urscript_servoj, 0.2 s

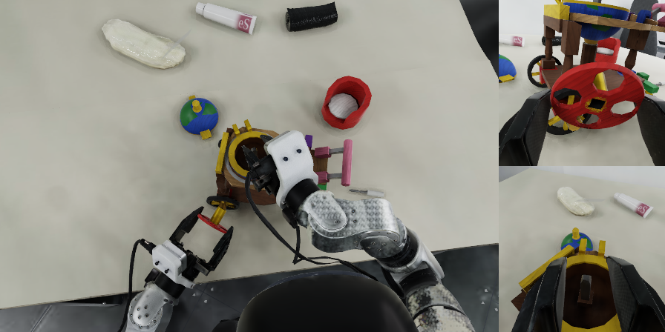R joints -47 -20 22 -35 76 59 -55, 327 10 180, 85 43 -29, 44 -90 -4, 30. L joints 7 40 -19 -9 -37 -28 -21, 241 91 81, 75 -65 10, -66 -74 13, 60. Camera 94 49 686, 37 -5 -93, -13 -99 0
servoj([-0.8242, -0.3539, 0.3879, -0.6119, 1.3256, 1.0276, -0.9683]) # right
rq_move(162) # right
servoj([0.1178, 0.7037, -0.3302, -0.1538, -0.6486, -0.4868, -0.3694]) # left
rq_move(67) # left

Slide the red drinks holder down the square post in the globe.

servoj([-0.8412, -0.4566, 0.2706, -0.5938, 1.4723, 1.0627, -0.7529]) # right
rq_move(145) # right
servoj([0.1644, 0.7126, -0.2844, -0.2337, -0.5237, -0.5337, -0.2768]) # left
rq_move(194) # left
